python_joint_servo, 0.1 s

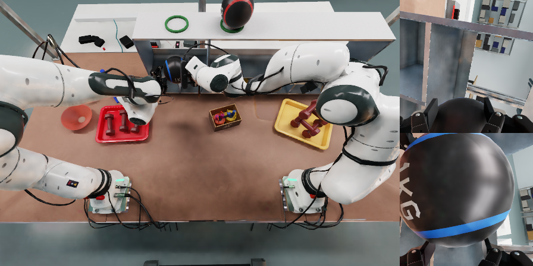R joints 29 35 20 -91 -96 158 25, 581 84 260, 73 39 -56, 62 -3 79, 68. L joints -16 3 -20 -141 144 134 99, 560 223 263, 96 -17 -23, 26 18 95, 68. Camera -46 20 935, 35 1 -94, 0 -100 -1
right.servo_j([0.505, 0.605, 0.355, -1.589, -1.670, 2.755, 0.439])
right.gripper.move(0.068)
left.servo_j([-0.280, 0.055, -0.351, -2.460, 2.513, 2.337, 1.735])
left.gripper.move(0.068)

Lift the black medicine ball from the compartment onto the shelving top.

right.servo_j([0.549, 0.540, 0.379, -1.648, -1.734, 2.756, 0.548])
right.gripper.move(0.067)
left.servo_j([-0.331, -0.026, -0.400, -2.499, 2.459, 2.322, 1.748])
left.gripper.move(0.067)
